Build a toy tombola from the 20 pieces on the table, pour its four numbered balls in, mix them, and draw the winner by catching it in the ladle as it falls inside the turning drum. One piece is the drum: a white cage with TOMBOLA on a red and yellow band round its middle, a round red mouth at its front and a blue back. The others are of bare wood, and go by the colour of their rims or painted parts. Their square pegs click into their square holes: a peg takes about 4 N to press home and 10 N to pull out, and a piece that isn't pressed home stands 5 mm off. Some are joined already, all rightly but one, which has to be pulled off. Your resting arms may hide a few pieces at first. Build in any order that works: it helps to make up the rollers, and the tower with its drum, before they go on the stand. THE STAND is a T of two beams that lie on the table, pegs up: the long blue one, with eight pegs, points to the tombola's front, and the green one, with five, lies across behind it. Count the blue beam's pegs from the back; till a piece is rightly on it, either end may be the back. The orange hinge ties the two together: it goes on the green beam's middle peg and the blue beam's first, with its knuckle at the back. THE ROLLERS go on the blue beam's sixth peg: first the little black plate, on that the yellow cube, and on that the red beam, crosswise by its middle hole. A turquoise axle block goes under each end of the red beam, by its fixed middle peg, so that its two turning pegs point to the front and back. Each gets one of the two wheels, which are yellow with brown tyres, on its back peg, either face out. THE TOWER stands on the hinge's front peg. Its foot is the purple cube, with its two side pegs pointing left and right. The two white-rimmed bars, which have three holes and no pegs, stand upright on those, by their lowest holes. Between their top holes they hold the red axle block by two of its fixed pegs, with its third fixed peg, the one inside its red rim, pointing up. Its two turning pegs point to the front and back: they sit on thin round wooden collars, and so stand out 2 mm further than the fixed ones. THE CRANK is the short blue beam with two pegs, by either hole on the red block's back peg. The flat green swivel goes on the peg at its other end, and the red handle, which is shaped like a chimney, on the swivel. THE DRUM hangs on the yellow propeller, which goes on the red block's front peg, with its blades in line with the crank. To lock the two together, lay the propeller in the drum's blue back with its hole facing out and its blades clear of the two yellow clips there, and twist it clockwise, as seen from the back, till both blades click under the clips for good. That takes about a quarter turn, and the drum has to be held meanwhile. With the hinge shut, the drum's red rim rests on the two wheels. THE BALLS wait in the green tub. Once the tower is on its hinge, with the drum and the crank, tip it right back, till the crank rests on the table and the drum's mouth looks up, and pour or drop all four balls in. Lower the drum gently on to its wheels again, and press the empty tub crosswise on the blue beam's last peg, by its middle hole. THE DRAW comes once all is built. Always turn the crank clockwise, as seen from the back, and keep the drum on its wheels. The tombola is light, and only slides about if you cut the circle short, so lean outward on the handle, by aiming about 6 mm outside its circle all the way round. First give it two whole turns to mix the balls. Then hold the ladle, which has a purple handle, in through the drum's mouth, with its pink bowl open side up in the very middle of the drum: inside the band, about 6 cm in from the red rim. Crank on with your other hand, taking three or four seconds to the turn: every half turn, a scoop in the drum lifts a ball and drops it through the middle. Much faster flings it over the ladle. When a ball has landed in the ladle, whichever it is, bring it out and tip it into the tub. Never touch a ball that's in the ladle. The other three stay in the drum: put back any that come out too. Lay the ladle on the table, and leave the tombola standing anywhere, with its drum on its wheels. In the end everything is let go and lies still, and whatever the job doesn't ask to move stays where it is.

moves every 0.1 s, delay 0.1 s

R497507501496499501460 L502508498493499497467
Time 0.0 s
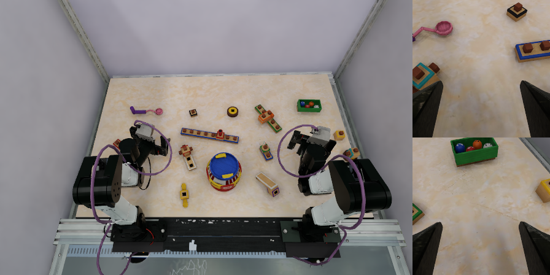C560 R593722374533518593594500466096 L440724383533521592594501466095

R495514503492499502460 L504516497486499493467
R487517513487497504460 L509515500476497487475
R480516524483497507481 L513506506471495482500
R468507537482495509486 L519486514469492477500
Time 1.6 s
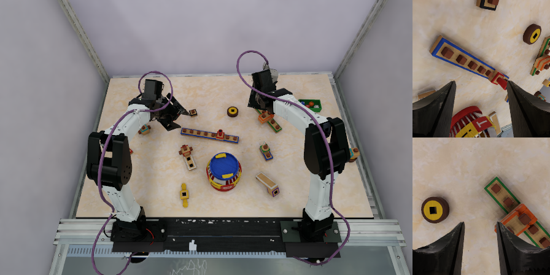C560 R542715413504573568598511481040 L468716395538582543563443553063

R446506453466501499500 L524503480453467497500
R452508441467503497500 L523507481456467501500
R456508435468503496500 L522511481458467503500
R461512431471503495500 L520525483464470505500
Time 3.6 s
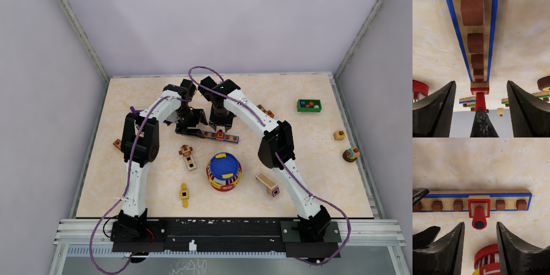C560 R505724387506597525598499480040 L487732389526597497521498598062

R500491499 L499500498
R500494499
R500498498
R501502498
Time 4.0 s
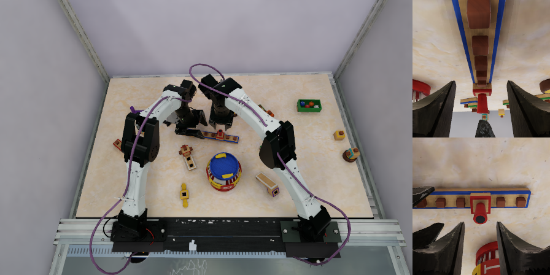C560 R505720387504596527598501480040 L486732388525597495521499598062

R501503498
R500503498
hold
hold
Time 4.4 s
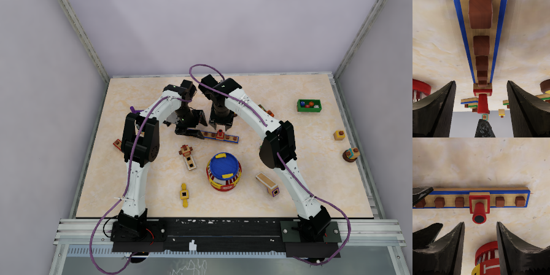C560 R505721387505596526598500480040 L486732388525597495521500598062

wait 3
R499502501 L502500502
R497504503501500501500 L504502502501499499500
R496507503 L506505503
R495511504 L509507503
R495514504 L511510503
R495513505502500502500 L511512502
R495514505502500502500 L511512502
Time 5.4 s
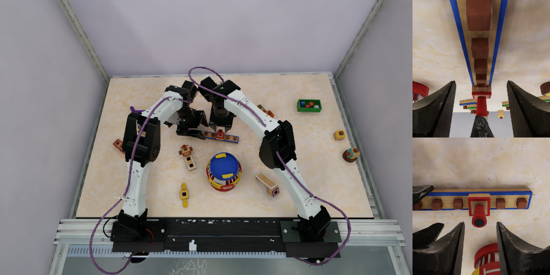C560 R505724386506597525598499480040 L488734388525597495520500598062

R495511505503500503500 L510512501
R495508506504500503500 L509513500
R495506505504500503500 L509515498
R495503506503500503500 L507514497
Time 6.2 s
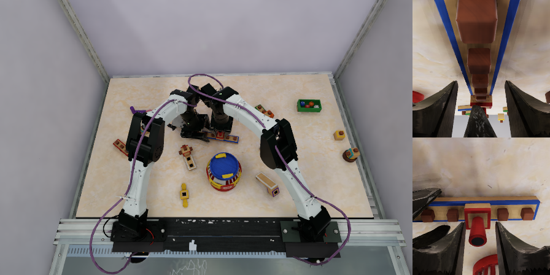C560 R505731385506597524598499480034 L491739388525597495520500598052

R499498503502500501493 L502505498500500499492
R499498503502500501495 L502504498500500499495
R499498503 L502504498
R499498503 L502503498
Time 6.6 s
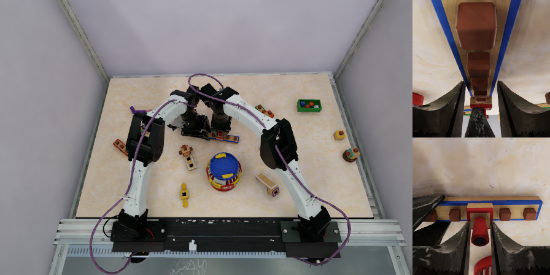C560 R505731385505597524598499480024 L491739388525597495520500598039

R499498503 L502501499
R499498503501500500482 L502500500500500499479
R500499502501500500482 L502499500500500499479
R501499501500500500488 L502498500500500500484
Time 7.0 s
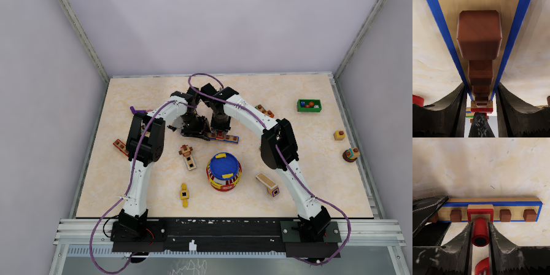C560 R505731386505597525598500480018 L491740387525597495520500598032

R500499501500500500490 L501498500500500500486
R500499501500500500490 L501498500500500500486
R500499501500500500490 L502498500500500500486
L502498501
L501498501
L501498501
L501498501
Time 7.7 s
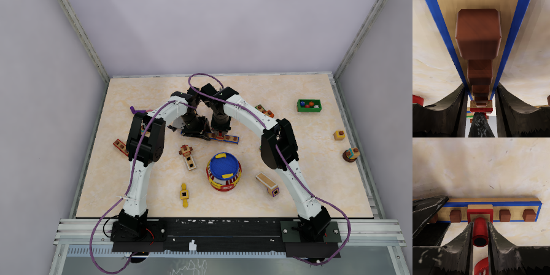C560 R505731386505597525598500480017 L491740387525597495520500598031

L500498501
R499500502 L500498501
R498500502
R498501501
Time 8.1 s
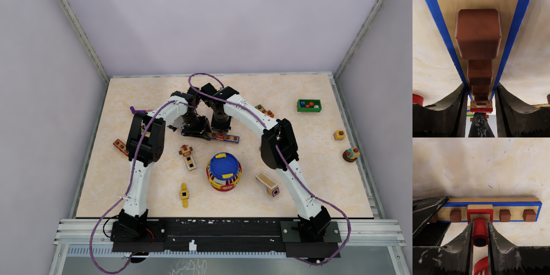C560 R505731386506597525598500480017 L492740388526596495520500598031

R498501501
R498502501
R498502500
R498502501
R498502500
R497493503502500502490 L494510497498500504490
R497485505504500503490 L489519493496500507490
R495475508506500504490 L484529489494500511490
R493466510508500506490 L479537485492500514490
R492458512510500508490 L475543482491500516490
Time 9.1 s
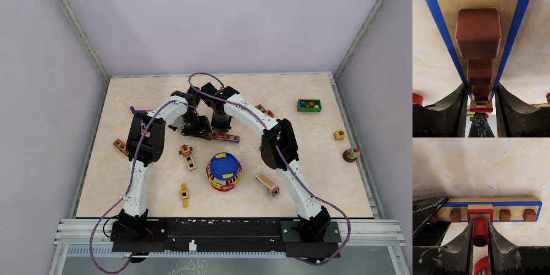C560 R505730386505597525598500480017 L492740388526596495519500598031

R491453514512500509490 L471550478490500518490
R490449515513500510490 L470552477489501519490
R489444516514501511490 L469553476489501519490
R489441516515501511490 L469553477489501519490
R489438517515501512490 L469553477489501519490
R489439517515500512490 L478539483492500514490
R489439517515500512490 L487525490495500508490
R489443516514501511490 L494512495498500503490
R490447515513501510490 L502499500501501499490
R489448514513501510490
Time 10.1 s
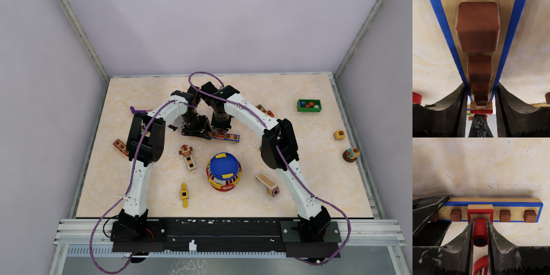C560 R505729386505597526598500481017 L492739388527596495519500598031

R489450514513501511490 L499502499
R488452513512501511490 L498505497
R488453513512501511490 L498505497
R488453513512501511490 L498506497
R488453513512501511490 L498506497
R488454512512501510490 L498506497
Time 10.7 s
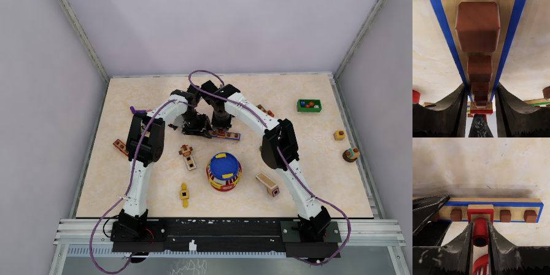C560 R506727387506596527598499481017 L493738389528596496519498598031

R488458512511501510490 L497508496
R488463510510501510490 L496513494497501502490
R487470509508500509490 L495519492496501503490
R486476507506500509490 L494525490495501504490
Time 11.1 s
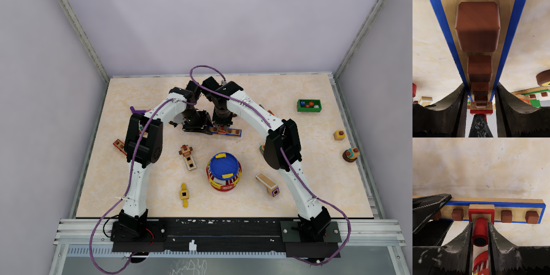C560 R507722388505595532598502480017 L494732391531595501519493598031

R486483506505500508490 L492530489494501506490
R486487505504500507490 L492534487493501507490
R487489505504500507490 L492535487492501507490
R487490505503500507490 L492536487492501507490
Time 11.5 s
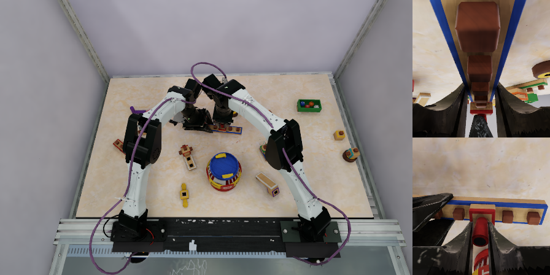C560 R507719389504594533598503480018 L494730391533595502518491598031

R487491504503500506490 L492536487492501507490
R487492504503500506490 L492537486492501507490
R488493503503500506490 L492538485492501507490
R488495503502500505490 L492540484491501507490
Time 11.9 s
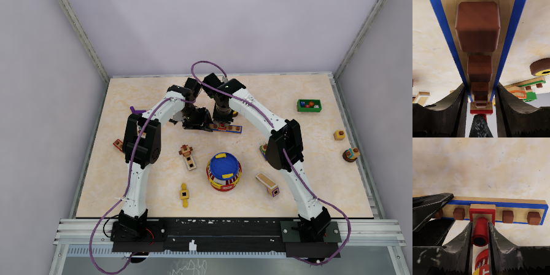C560 R506718390503594534598504480018 L494729392533594503518490598031

R489496503502500505490 L493540484491501507490
R489497503502500505490 L492542484491501507490
R489498502502500505490 L493543483490501507490
R489498502501500504490 L493543483490501508490
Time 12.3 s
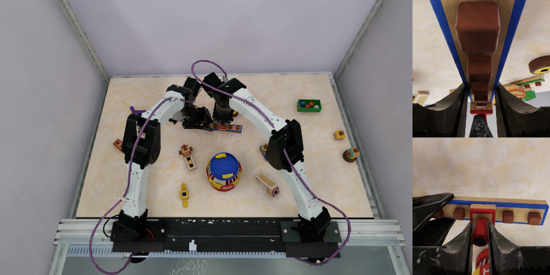C560 R506717390502594535598505480018 L494728392533594504518490598031

R490499502501500504490 L493543483490501508490
R490499503501500504490 L493543483490501508490
R490499503501500504490 L493544483490501508490
R489500502501500504490 L493544483491501508490
R490500502501500504490 L493544483490501508490
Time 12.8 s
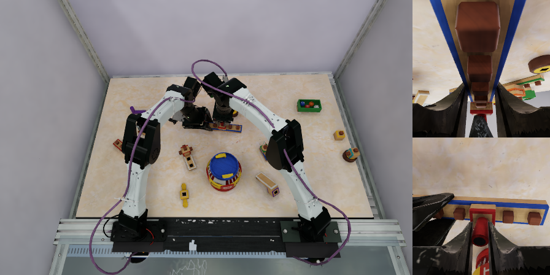C560 R506717390502594535598505480018 L494728392533594504518490598031

R490500502501500504490 L493545483490501508490
R490501502501500504490 L492545483490501508490
R490501502501500504490 L493545483490501508490
R500500500500500500490 L500500500500500500490
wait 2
R500507499 L500510497
R501517498497500497490 L500519495496500501490
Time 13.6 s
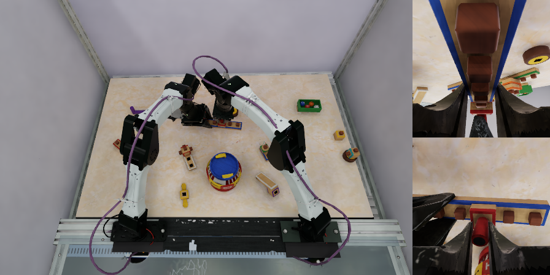C560 R506712390500592538598509480019 L494723393534594507517486597031

R501522498496500497490 L500525495495500502490
R501521498496500497490 L500525495495501502490
R501521498496500497490 L500525495495501502490
R501521498496500497490 L500525495495500502490
R501520498496500497490 L500525495495500502490
R501520498496500497490 L500525495495500501490
R501520498496500497490 L500525495495500502490
R501519498496500497490 L500525494495500502490
R501518498496500497490 L501525494495501501490
R502517497496500497490 L502524494495501501490
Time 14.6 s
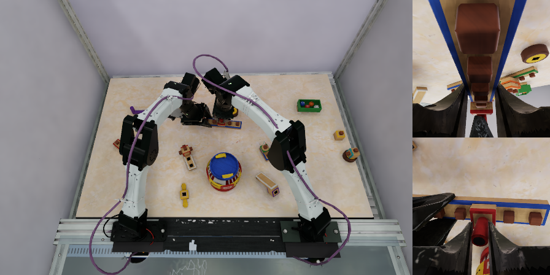C560 R505712391499592539597510480019 L493722393533594508517486597031

R504515497497499496490 L504523494495501500490
R505512497497499496490 L505520494495501499490
R506509497498499496490 L506517494496501498490
R506507497498499496490 L507515494496501498490
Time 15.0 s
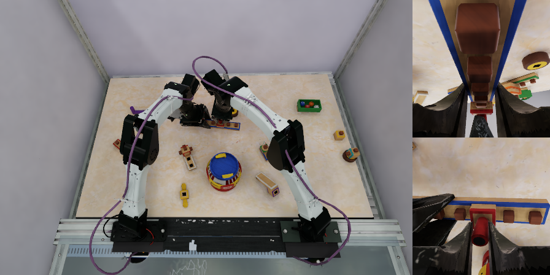C560 R504714391498593538597510479019 L492725393531595507517487598031

R506505497498499496490 L507514494496501498490
R506503498499499496490 L507512496497502498490
R506500498499499496490 L507509496498502497490
R506497498500499497490 L507506497499502497490
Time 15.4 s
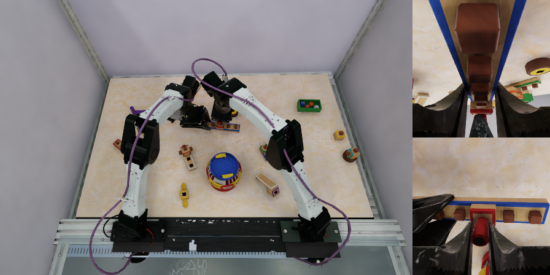C560 R504717390499593536597509479019 L492727393530595505517490598031

R506495498 L507503497499502497490
R505494500 L505502499
R504494500 L505502499
R504494500 L504501500
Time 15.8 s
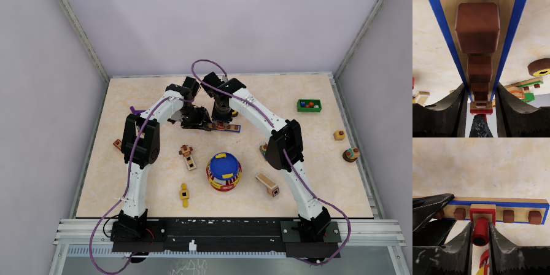C560 R505717390500594535598508479019 L492728392532595503517491598031

R503494501 L504501500
R503494501 L503501500
R502494501 L502500500
R502494501
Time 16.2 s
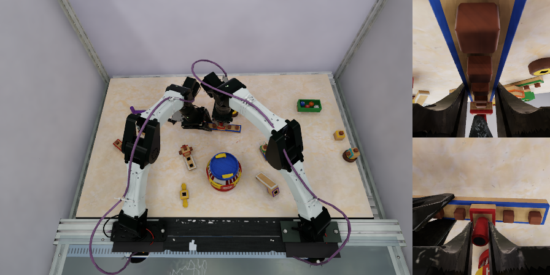C560 R505717390501594535598506479019 L493728392533594503517491598031

R501494500
R501494500
R500494501
R500495501
R501499499500499499490 L500503499500498502490
R501503497499497497490 L499506498500496503490
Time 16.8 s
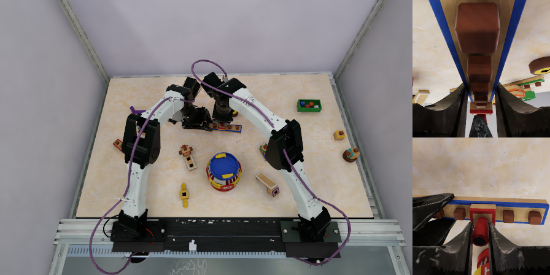C560 R506717390502594535598506479018 L494728392533594503517491598031

R501509493498495497490 L501511492499494505490
R500514490497494497490 L501517486497492506490
R500520486495493498490 L499520481496491508490
R500522484495493498490 L498522479495491510490
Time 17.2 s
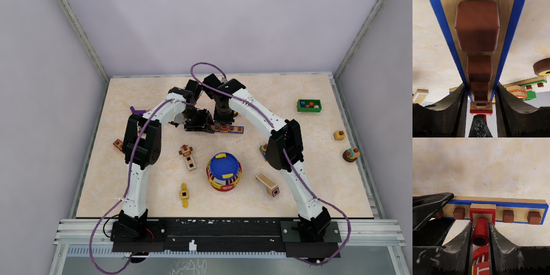C560 R508721387507595531599498484018 L497732388534594501515494599031

R498520486496493500490 L498519480496491510490
R497515488498493502490 L498515482497491509490
R497515491499494505490 L499514484498492507490
R497517491499495507490 L500516482497492506490
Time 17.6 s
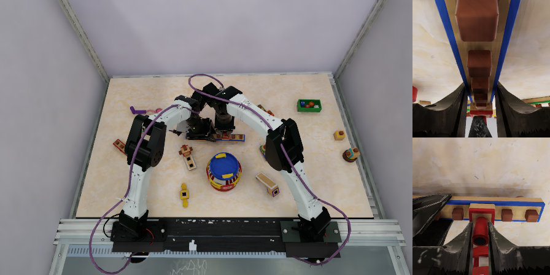C560 R510727383508596527599495490017 L497738384527596501511496599031

R499524490498497506490 L500522482496494504490
R500529489496498504490 L500528481493495503490
R501527488494499503490 L499528480491495502490
R501525486493499501490 L498526477489495503490
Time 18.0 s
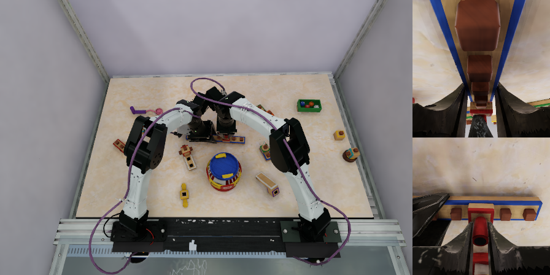C560 R511730382505595529600497492017 L498740384525597505511492599031

R501522486492499501490 L497525476488496503490
R501522486492500501490 L497525476487496503490
R501522486492500501490 L497525476488496503490
R501522486492500501490 L497525476488496503490
R501522486492500501490 L497525476488496503490
R501522486492500501490 L497525476487496503490
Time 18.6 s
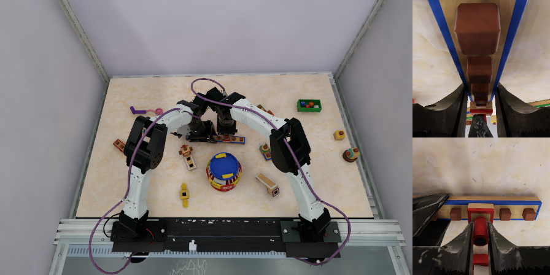C560 R511730382505595530600497492017 L498740384525597505510492599031

R501522486492500500490 L497525476488496503490
R501522486491500500490 L497525476488496503490
R501522486491500500490 L497525476488496503490
R501522486491500500490 L497525476488496503490
R501521486492500500490 L497525476488496503490
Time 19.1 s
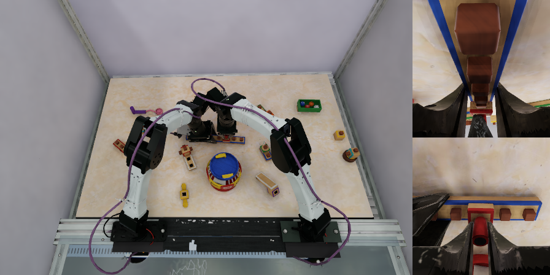C560 R511730382504595530600498493017 L498740384525597505510492599031

R501521486492500500490 L497525476488496503490
R501521486492500500490 L497525476488496503490
R500500500500500500490 L500500500500500500490
hold
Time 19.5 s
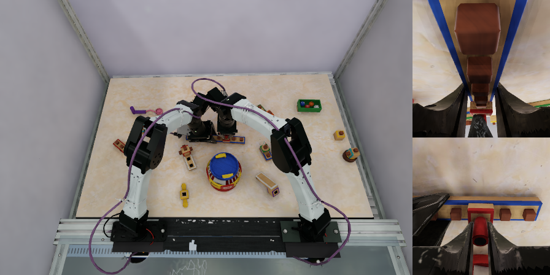C560 R511730382504595530600498493017 L498740384525597505510492599031

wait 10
R500502501496500501490 L497506497495499502490
R501503502492500501490 L494511495489499505490
R498494505495500503490 L485524488486499510490
R495484508499499505490 L476537482485498514490
R491475509504499506490 L466549473485498518490
R489466512507499508490 L457560466483498523490
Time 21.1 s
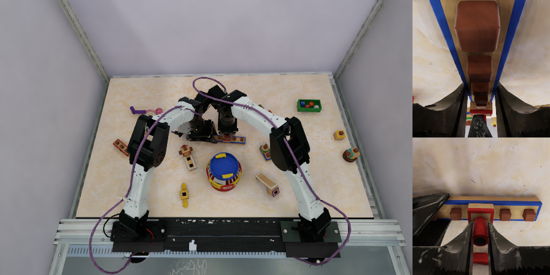C560 R511730383503597526600499493017 L498740384523597500511498599031

R488458515509500509490 L452567461481499526490
R486451516511499511490 L446573456479499529490
R485446518512499512490 L441575452478500531490
R485446519513500512490 L436580447477500534490
R499460515511502505490 L434582446477500535490
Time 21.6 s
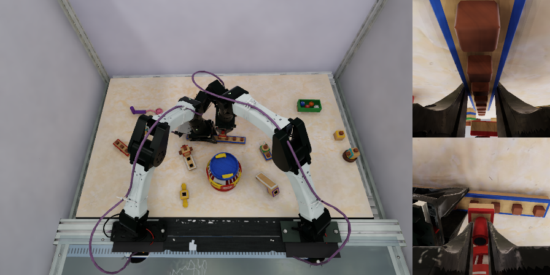C560 R504721385490594532599511496017 L498740384523597499510498599031

R518483510505505497490 L431584444476501536490
R521496509503506494490 L430585442476501536490
R522497509503506493490 L428586441475501537490
R522498509502506493490 L429586441475501537490
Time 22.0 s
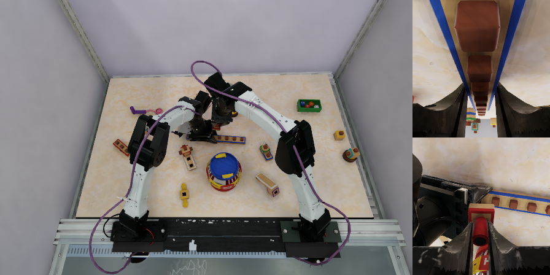C560 R501713387483591537598519499017 L498740384523597499510498599031

R522498509502506493490 L429586441475501537490
R525513505499506490490 L443572453480500530490
R528529501495506487490 L457557466484499522490
R529534499493506486490 L470540477489499515490
R530539498492505485490 L483523488494499508490
R530539498492505485490 L490511494497499504490
R530538498492505485490 L498503499499499500490
R530537498493505486490 L497504498
R530537498493505486490 L495505497
R530537498493505486490 L495505497
R530536498493505486490 L495505497
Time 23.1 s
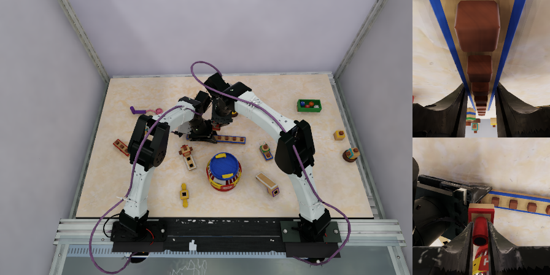C560 R501714386483592537598518499017 L498740384523597499510498599031

R529533499494505486490 L495505497
R525527498495504488490 L495505497
R520514500498504491490 L495505497
R515500501500503494490 L494505497
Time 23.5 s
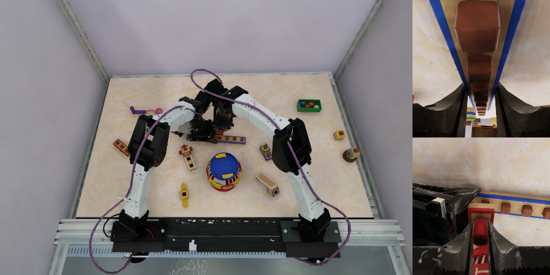C560 R504724385491595530599511496017 L499740384524597499510498599031

R510491503502502497490 L492505498
R505489503503501498490 L492505498498498502490
R501489503 L492505498498498502490
R498489503 L492505498498498502490
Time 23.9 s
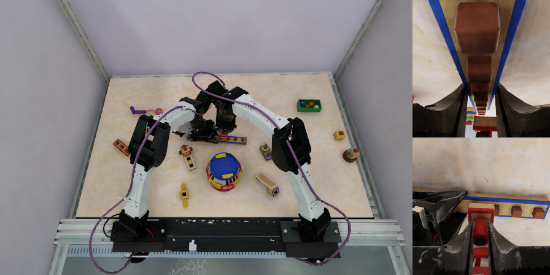C560 R508725384497596529600505494017 L499740383524597499511498599031

R497489503502500502490 L491505498498498502490
R496490503502500503490 L491505498498498502490
R497492502 L492505498498498502490
R497495500 L492505498498498502490
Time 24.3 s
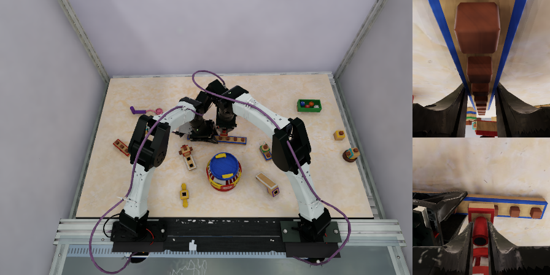C560 R508724385497595530600505494017 L499740383524597499511498599031

R497495500 L492505498498498502490
R498495500 L492505498498498502490
R498495500 L491505498498498502490
R498496500 L492505498498498502490
R498497500 L492505498498498502490
R498499500 L492505498498498502490
